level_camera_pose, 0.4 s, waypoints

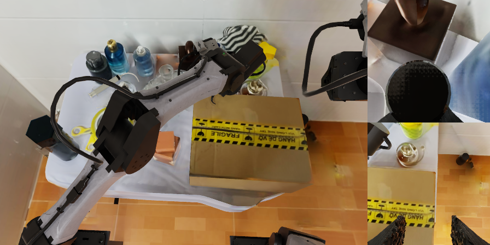R 260 370 251, 1 87 49, 100 0 -2, 44. L 51 629 461, -27 70 66, 92 -2 39, 17. Camera 678, -1 90 43, 100 1 0
R565593313501587549600500498044 L513657365473570566592498539017

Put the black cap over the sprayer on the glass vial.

L512659365473572564592500539003
